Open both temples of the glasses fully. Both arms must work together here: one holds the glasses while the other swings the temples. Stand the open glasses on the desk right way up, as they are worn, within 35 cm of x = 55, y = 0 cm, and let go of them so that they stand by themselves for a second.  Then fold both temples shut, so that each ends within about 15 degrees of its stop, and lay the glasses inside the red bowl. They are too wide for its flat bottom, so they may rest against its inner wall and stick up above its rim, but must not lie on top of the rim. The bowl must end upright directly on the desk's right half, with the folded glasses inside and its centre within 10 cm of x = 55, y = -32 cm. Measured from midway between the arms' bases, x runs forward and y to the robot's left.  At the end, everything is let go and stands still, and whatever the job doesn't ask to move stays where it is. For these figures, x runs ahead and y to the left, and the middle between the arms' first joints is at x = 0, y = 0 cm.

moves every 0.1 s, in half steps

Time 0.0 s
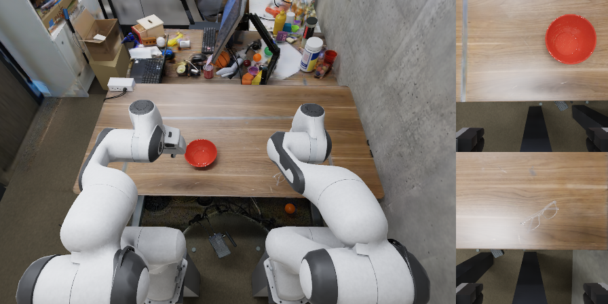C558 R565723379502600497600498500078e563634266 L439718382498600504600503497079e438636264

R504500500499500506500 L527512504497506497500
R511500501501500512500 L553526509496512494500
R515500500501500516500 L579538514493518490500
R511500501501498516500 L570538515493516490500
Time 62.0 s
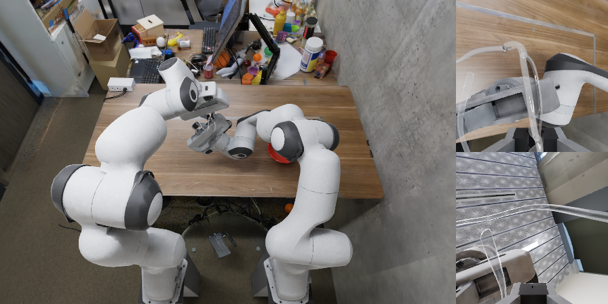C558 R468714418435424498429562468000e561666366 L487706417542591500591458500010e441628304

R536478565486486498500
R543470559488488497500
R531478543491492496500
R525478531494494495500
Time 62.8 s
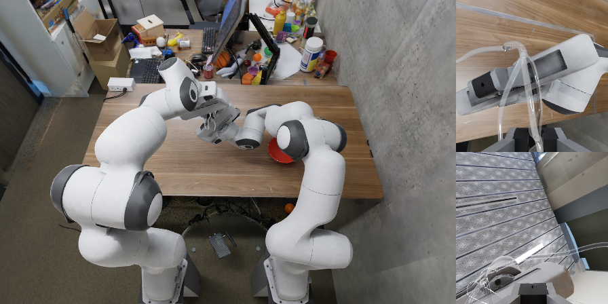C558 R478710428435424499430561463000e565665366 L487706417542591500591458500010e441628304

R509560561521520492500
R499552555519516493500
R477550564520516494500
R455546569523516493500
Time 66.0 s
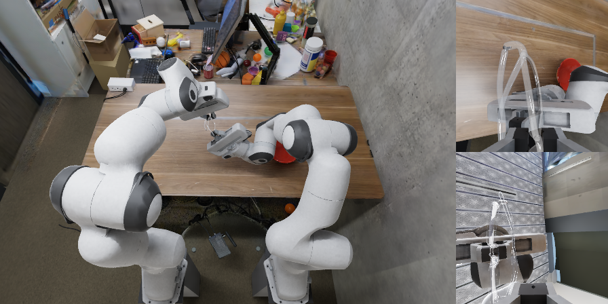C558 R488721411426433501433574494000e568657360 L487705417542591500591458501010e441628303

R570500464505496474500 L501504503
R573494461504496471500 L501504503
R572494458504494467500 L501502503
R582498456502494461500
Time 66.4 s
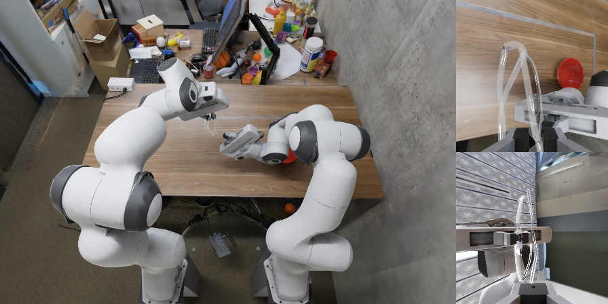C558 R499720408419441500441581497000e571651354 L487706417542591500591458501010e441628304

R567500465500494467500
R573498465498496466500 L512502508
R575500462499494464500 L521506512503498499491
R584502457498494462500 L528510515
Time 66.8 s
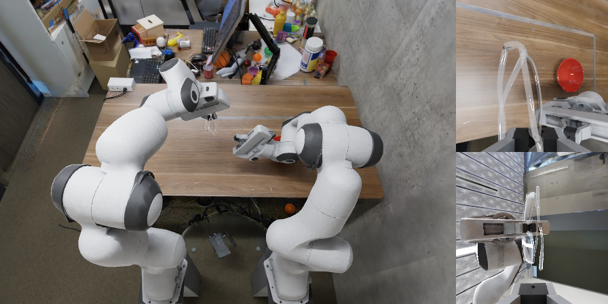C558 R510719404412452499452588497000e573644345 L488707417542591501591458500010e442628304

R569502466497496468500 L525508514
R573498465498496466540 L545512521503494499491
R574500464499496464540 L565516530505492498491
R584500461498496462540 L587520536508490497491
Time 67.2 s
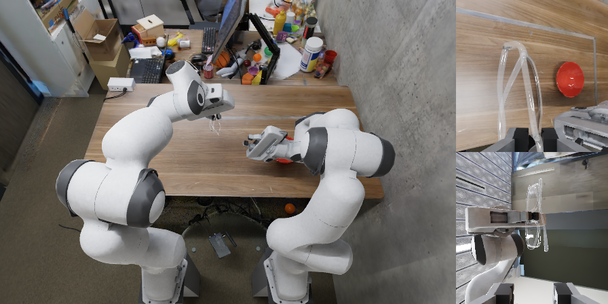C558 R521719401407464499464593498038e574639337 L493709420541591504591459499010e443629307

R568500467497496468540 L577516529504492495491
R572500467497498468532 L580518532503490495491
R576500464496496465519 L581520535503490495491
R586502462498496462500 L589520541505488494491
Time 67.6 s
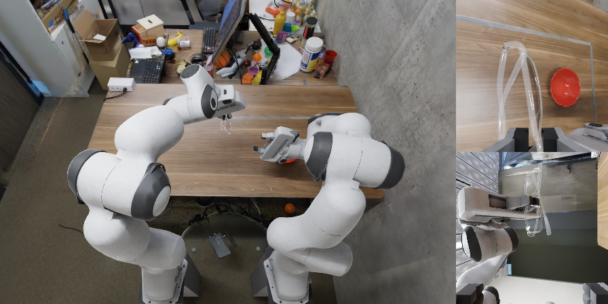C558 R532719397403477499477597498077e575635330 L504713424541591509591459499010e445630313

R570502468497498468500 L575516532504490495491
R574500468498498466500 L576520531504490495491
R576500464496498465500 L578524531504490495491
R586502462496498461500 L583528534506488496491
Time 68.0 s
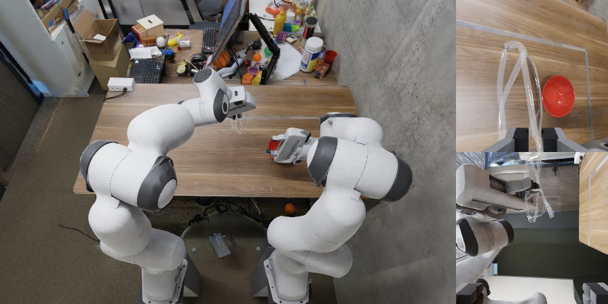C558 R544718394401490498490599499077e574633323 L515717427543589513590457501010e448632319

R571500471497500468500 L569522527503490497491
R575500471497500468500 L572528526505492498491
R579500468496498465500 L572532526507492499491
R588502466495498463500 L579536530507490499491
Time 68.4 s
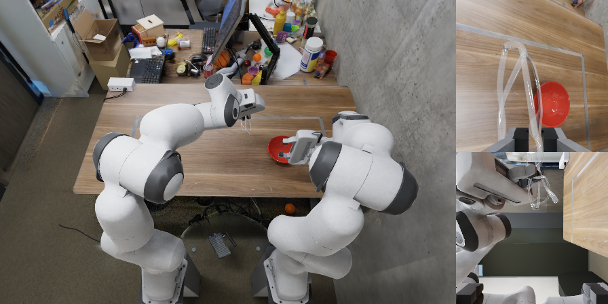C558 R555718390400503499503600500077e574631316 L524722430543588518590456502010e452634325

R573500474497498468500 L566530524504492500491
R579498477497500468500 L570534521504490500491
R583500477496498465500 L570540521507490499491
R594500473496498461500 L577546520509490500491
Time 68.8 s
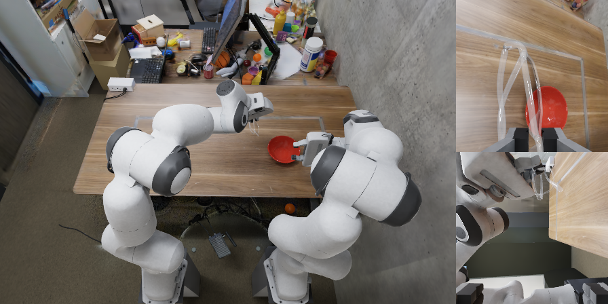C558 R565718386401516500516599500077e573630312 L533728432543588522589455503010e456638331

R578498479497498468500 L563536516507492499491
R581496478497500468500 L564542514507492499491
R585498478496500465500 L564548514507490499491
R596500474496500461500 L570554515509490500491
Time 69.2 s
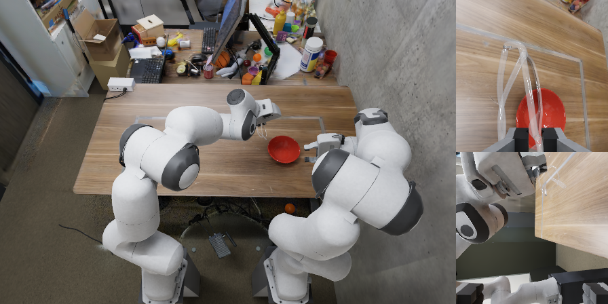C558 R577717383404528500528596501077e573629308 L542736433543586526589455504010e461642337

R580498479495500467500 L558544513507490499491
R583496479495500467500 L562548513507492499491
R586498476496500465500 L564550514510490498491
R597500472495500463500 L568556516510490498491
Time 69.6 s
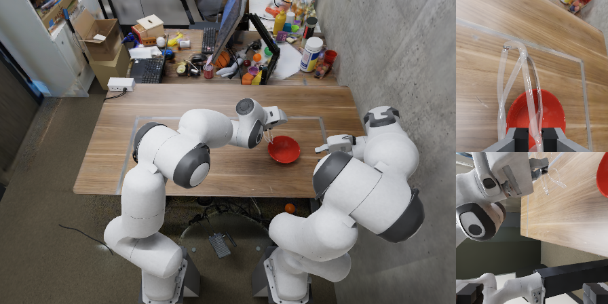C558 R588717380409541500541591501077e572629306 L550744432542585531589454505010e467647341

R581498478496500470500 L558544513509490500491
R555498486497500479500 L562548513509492500491
R530500492496500485500 L566550515510490498491
R518504495496498489500 L568552514510490498491
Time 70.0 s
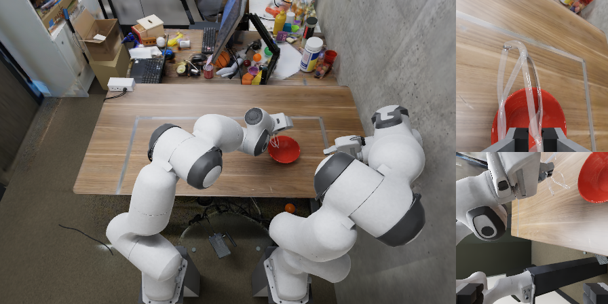C558 R595716379412547502547588501077e572629305 L558753432541584535589454506010e475653343

R513504495496498489500 L560544514510492498491
R513504495496498489500 L557540515510492498491
R513504495496498489500 L550530516510492498491
R511502496495498491500 L545524516508492497491
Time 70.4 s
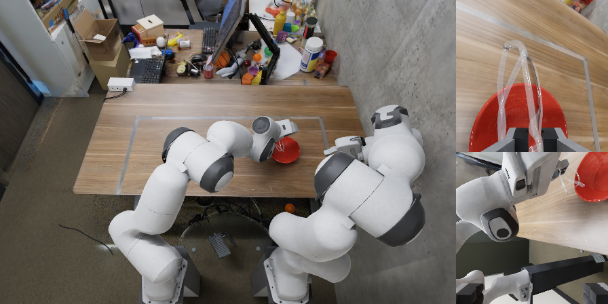C558 R596717378413549501549587501077e572629304 L565761432541583538588453507010e483660344

R505500498496500494500 L540518514508494497491
L535512514507494499491
L531508514507494499491
L528504515505494498491
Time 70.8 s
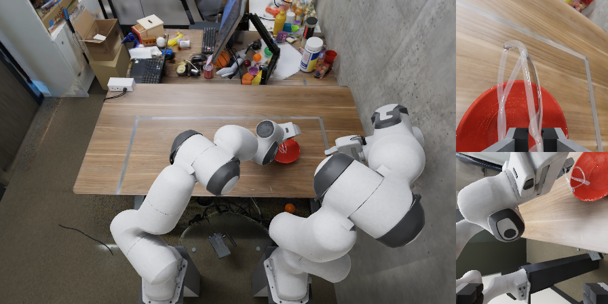C558 R596717378414551500551586500077e572629304 L568765432540582540588453507010e487664344

L527502513505494498491
L525504512505494498491
L525504512505494498491
L524500511505496498491
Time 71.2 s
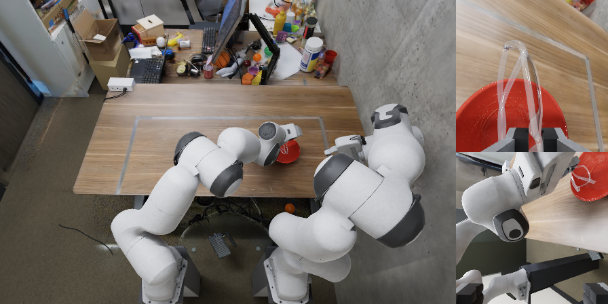C558 R596717378414551500551586500077e572629304 L570767432540582541588453507010e489666344

L519496511505496498491
L515492511505496498491
L512488512503496497491
L511488509503496497491
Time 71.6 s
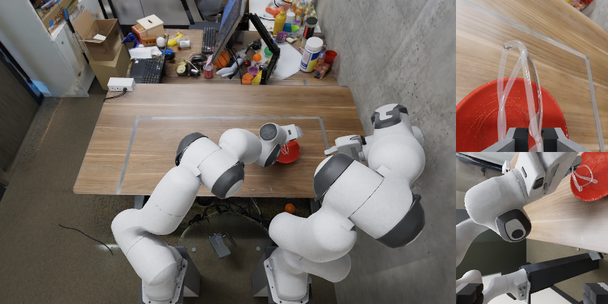C558 R596717378414551500551586500077e572629304 L571767433540582542588453507010e490667344

L511488509503496497491
L509490509
L508494506
L505498503
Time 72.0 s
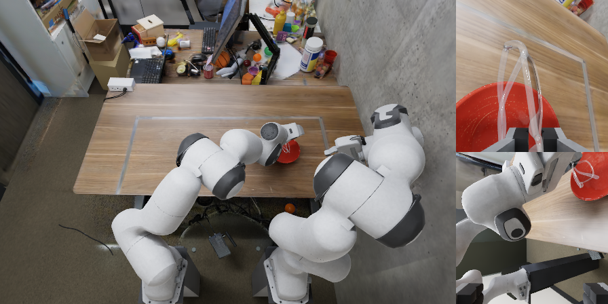C558 R596717378414551500551586499077e572629304 L572766434540581543588452508010e491667344

hold
hold
hold
hold
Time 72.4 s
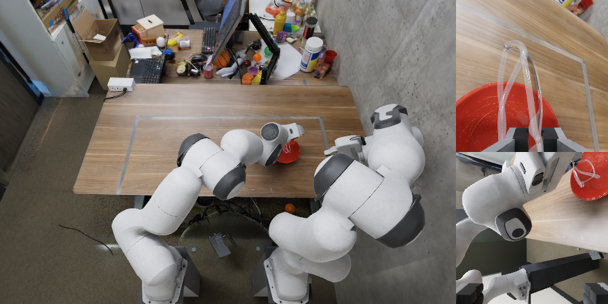C558 R596717378414551500551586499077e572629304 L573766434540581544588452508010e491668343

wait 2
L499520497498498504491
L500542496497498505491
L502562492496496509491
L504574491495496511491
L507568494495496511491
